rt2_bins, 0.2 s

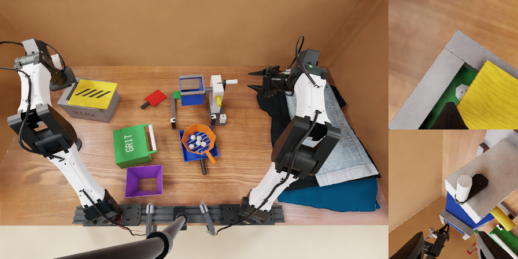R 458 -271 241, 52 70 -48, -62 -8 -78, 43. L 508 487 162, 45 21 -87, 43 -90 1, 0. Camera -48 -50 805, 46 0 -89, 0 -100 0

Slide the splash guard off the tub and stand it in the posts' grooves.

0 128 128 128 128 128 128 137 128 128 117 128 128 128 254
